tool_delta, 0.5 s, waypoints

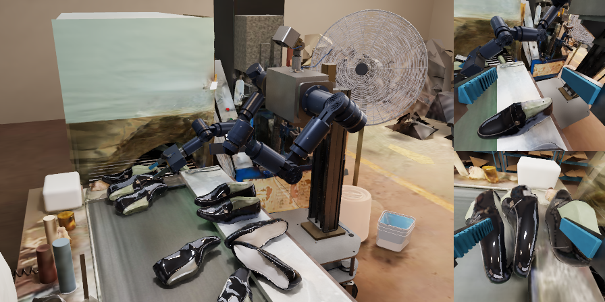R -348 756 1783, -83 50 -26, -34 -9 93, 92. L 14 570 1601, 0 34 94, 100 -7 2, 92. Camera 836, 0 34 94, 100 0 0

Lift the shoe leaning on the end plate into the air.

R499502514509496499467 L500500500
